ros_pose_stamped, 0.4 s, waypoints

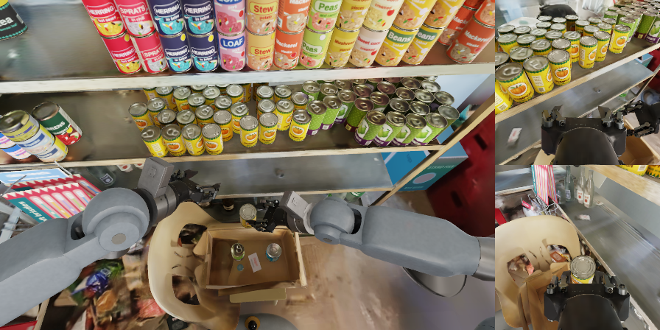R 447 -16 433, 34 58 -74, 87 -49 1, 50. L 495 100 598, 59 -38 -71, -54 -84 1, 74. Camera 179 15 1193, 51 -3 -86, -6 -100 0
right_pose: {position: {x: 0.4473, y: -0.0160, z: 0.4330}, orientation: {x: -0.803, y: -0.474, z: -0.315, w: 0.179}}
right_gripper: {position: 0.0502}
left_pose: {position: {x: 0.4955, y: 0.1005, z: 0.5978}, orientation: {x: 0.888, y: -0.257, z: 0.364, w: 0.110}}
left_gripper: {position: 0.0741}

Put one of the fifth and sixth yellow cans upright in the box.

right_pose: {position: {x: 0.4032, y: 0.0702, z: 0.3356}, orientation: {x: -0.757, y: -0.546, z: -0.292, w: 0.209}}
right_gripper: {position: 0.0394}
left_pose: {position: {x: 0.5759, y: 0.0105, z: 0.6590}, orientation: {x: 0.912, y: -0.164, z: 0.370, w: 0.067}}
left_gripper: {position: 0.0746}
